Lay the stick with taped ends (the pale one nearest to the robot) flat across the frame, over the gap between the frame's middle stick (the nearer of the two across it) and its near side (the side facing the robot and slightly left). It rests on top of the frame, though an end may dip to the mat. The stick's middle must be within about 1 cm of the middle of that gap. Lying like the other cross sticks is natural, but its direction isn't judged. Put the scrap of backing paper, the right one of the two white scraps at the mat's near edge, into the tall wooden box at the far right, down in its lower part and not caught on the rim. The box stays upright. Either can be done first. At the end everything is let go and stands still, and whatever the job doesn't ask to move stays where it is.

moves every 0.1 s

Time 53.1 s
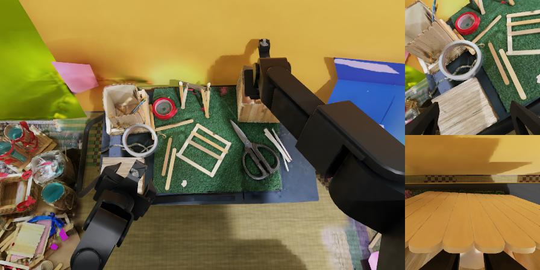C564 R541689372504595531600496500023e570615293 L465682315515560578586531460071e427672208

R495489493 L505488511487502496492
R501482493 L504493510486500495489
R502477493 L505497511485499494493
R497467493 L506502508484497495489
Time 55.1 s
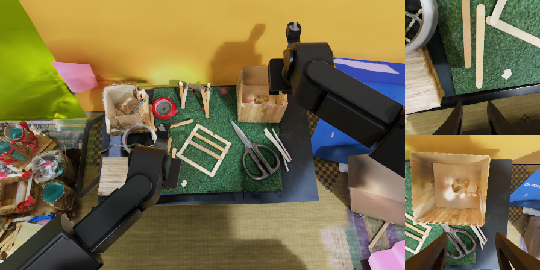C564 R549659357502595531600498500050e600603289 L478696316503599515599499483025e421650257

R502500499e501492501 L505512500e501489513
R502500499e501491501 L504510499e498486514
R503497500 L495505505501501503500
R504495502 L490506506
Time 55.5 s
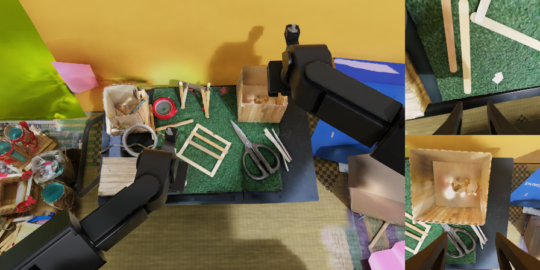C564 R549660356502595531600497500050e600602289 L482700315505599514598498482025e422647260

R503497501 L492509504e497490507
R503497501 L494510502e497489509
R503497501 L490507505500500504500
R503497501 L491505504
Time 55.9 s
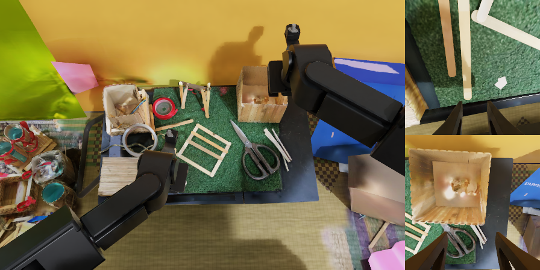C564 R549660356502595531600497500050e600602289 L482703315505599513598497482025e422646262

R503497501 L492503504
R502497501 L494501503
L495501503
L495500503
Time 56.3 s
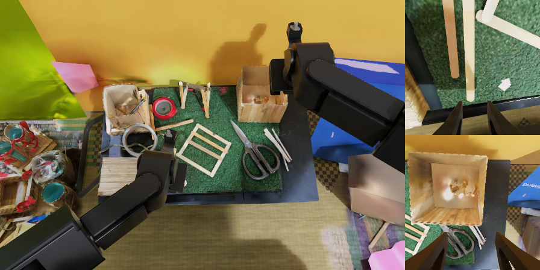C564 R550659356503595531600497500050e600601289 L482704316504599512598498482025e422646262

L495500503e497494504
L495500503
L493499504
L492499504
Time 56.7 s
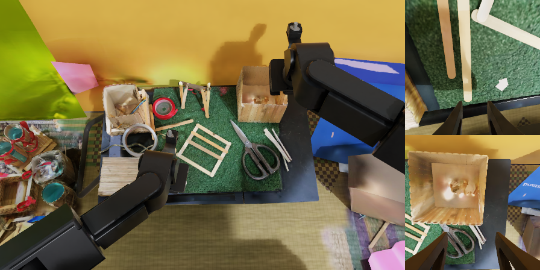C564 R550659356503595531600497500050e600601289 L482704315505599512598498482025e422645262

L493499503
L494500503
L497500501
L498500501
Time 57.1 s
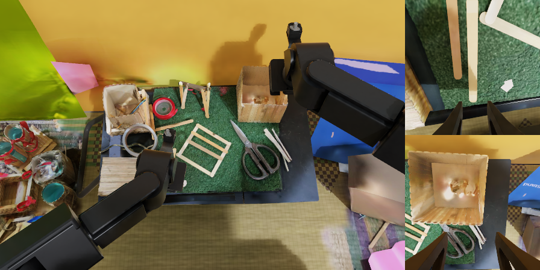C564 R550659356503595531600497500050e600601289 L481704316504599513598499482025e422644262

hold
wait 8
L501502500
L501504501
L502506501
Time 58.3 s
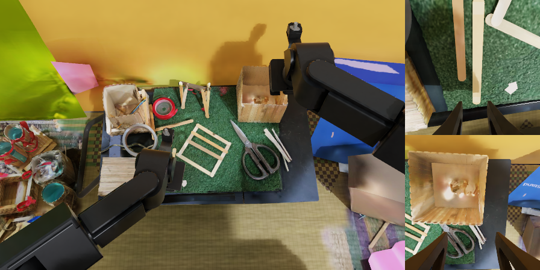C564 R550659356503595531600497500050e600601289 L480704317503599513599499483025e422644263

L504507500
L506507499e503496506
L507508499e503495507
L500500500500500500500
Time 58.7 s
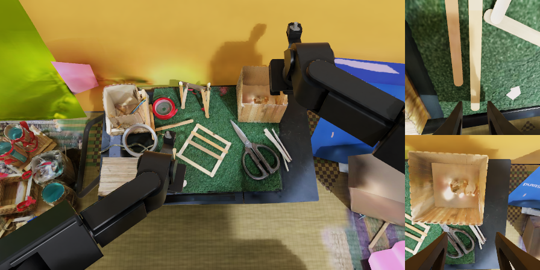C564 R550659356503595531600497500050e600601289 L480707316503599512598499483025e422643264

L500500500500500500500
hold
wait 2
L504501501
L507502502
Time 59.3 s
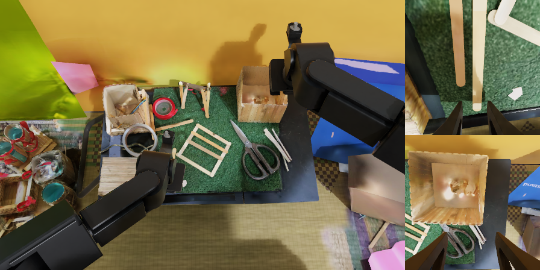C564 R550659356503595531600497500050e600601289 L480707317503599512599499483025e422643264

L507502502
L507503501
L509503501
L509504500e505497506
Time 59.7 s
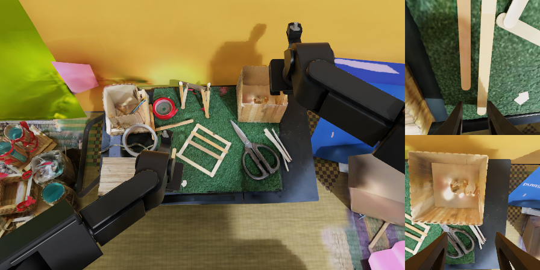C564 R550659356503595531600497500050e600601289 L479709317503599512599499484025e422643264

L510504500e505497506
L507502500
L506502501
L507503501
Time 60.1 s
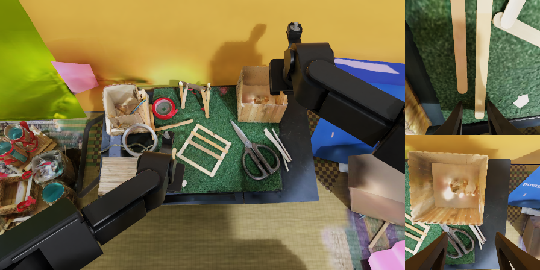C564 R550659356503595531600497500050e600601289 L480709317502599512599500484025e422642265

L507503500
L507504500
L500500500
hold
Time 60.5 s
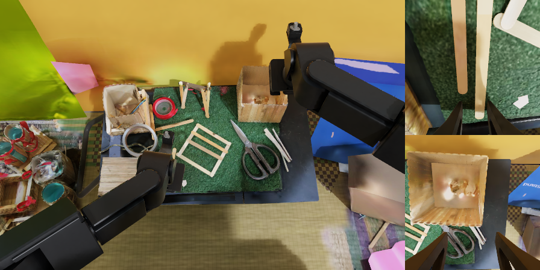C564 R550659356503595531600497500050e600601289 L480710318502599512599500483025e422642265

hold
hold
L501501499500500500495
L501501499500500500495
L501500499500500500495
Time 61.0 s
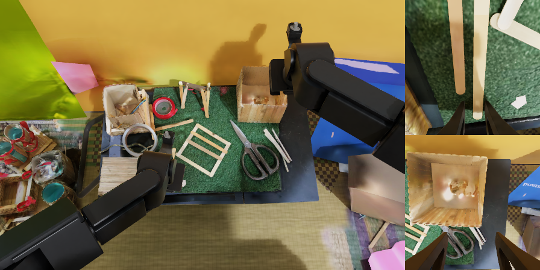C564 R550659356503595531600497500050e600601289 L480710318503599512599500483020e422642265

L501500499500500500495
L501500500500500500495
L501500500500500500495
L501500500500500500495
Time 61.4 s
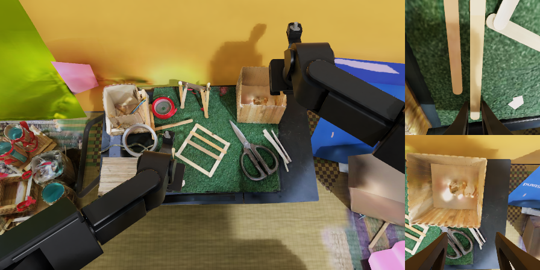C564 R550659356503595531600497500050e600601289 L480710318503599512599499483012e422642265

L501500500500500500495
L501500500500500500495
L501500500500500500495
L501500500500500500495
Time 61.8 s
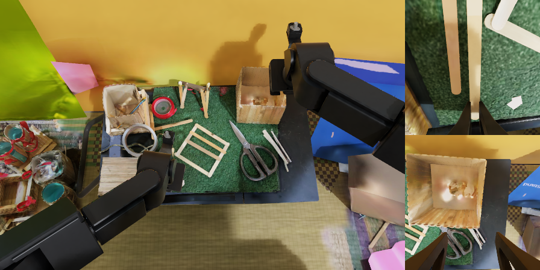C564 R550659356503595531600497500050e600601289 L480710318503599512599499483008e422642265

L501500499500500500495
L501500499500500500495
L502501499500500500509
L502500499
L502500499
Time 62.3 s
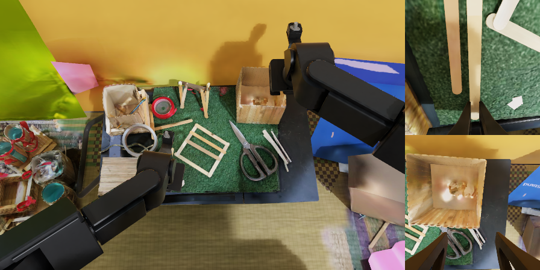C564 R550659356503595531600497500050e600601289 L479710318502599512599500483008e422642265

hold
L502500499
L502500499
hold
L501495499500499499500
L501489498
L505482498501495497500
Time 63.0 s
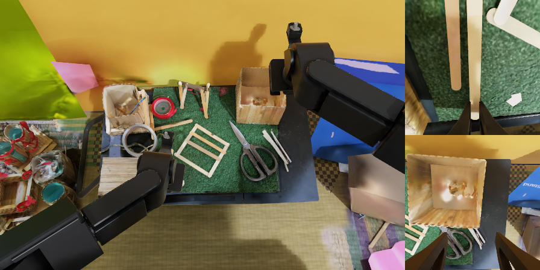C564 R550659356503595531600497500050e600601289 L480708316502599511599499487008e422642265

L506475501502491496500
L512479505502488494500
L517486507503486493500
L525492507503485492500
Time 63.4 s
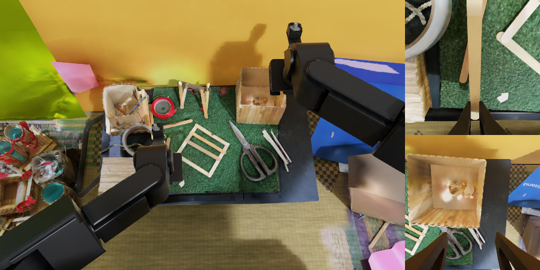C564 R550659356503595531600497500050e600601289 L481701320505599516599494508008e424643266

L531498502501486492500e523513503
L529503499499485492500e524516501
L523503502500484493500
L522505502500483493500
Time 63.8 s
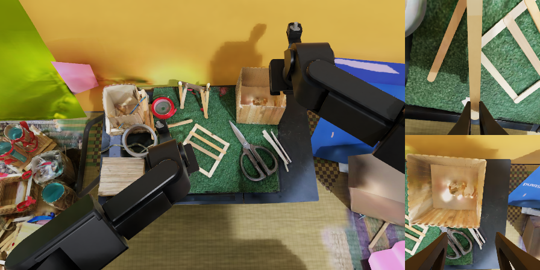C564 R550659356503595531600497500050e600601289 L490699322510597521594484531008e433648266

L523506500499483493500
L523506501498483492500
L522504502499483492500
L520505502499483493500
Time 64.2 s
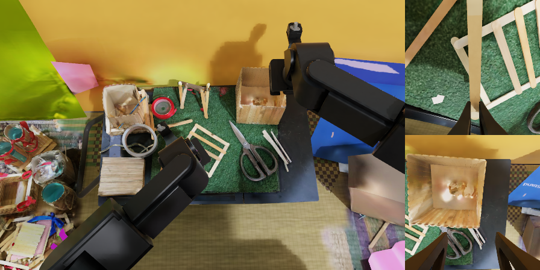C564 R550659356503595531600497500050e600601289 L497699325514596524583475550008e442654264

L521506500499484494500
L520506500499485494500
L519506500499486494500e537520484
L515507499498488495500e535517484
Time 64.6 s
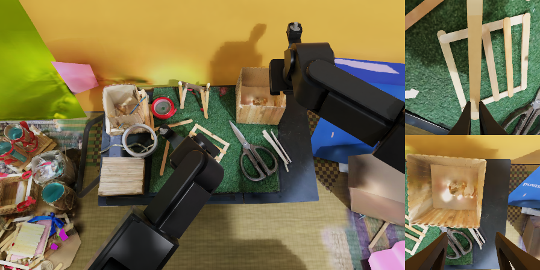C564 R550659356503595531600497500050e600601289 L503698328515594531566468568008e456661260

L518511495497490493500
L511514497498492496500
L507516496497495498500
L504515496498497499500
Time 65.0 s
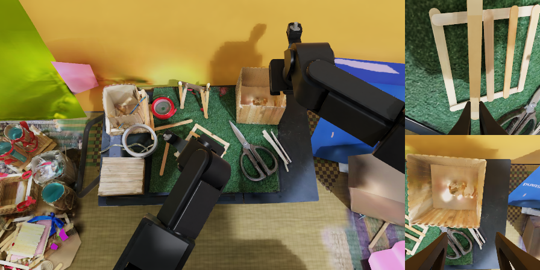C564 R550659356503595531600497500050e600601289 L506701329516594531558465574008e464665256

L504512496498498499500
L504513494
L504514496
L504514495
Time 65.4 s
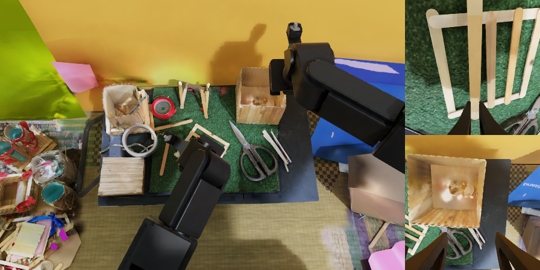C564 R550659356503595531600497500050e600601289 L506703329516594531556465575008e466666255

L504513494
L504510494
L503507494
L504506494
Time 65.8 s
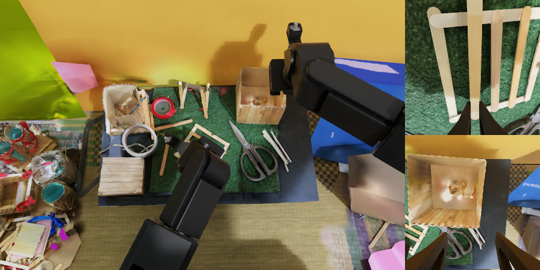C564 R550659356503595531600497500050e600601289 L506704329516594531556466575008e466666255

L504506494
L504506494
L504506494
L504506494
L503504496
L502502499
